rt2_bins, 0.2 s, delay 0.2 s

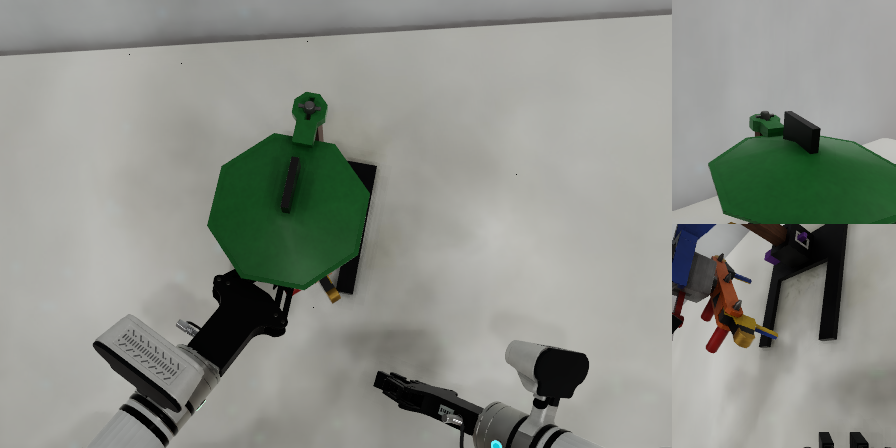R 212 -76 62, 46 65 -61, -4 -67 -74, 16. L 333 37 168, 74 -60 -31, -63 -78 1, 13. Camera 111 -3 1038, 29 -3 -96, -9 -100 0

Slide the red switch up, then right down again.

0 128 128 128 128 128 128 192 127 128 126 128 128 128 255
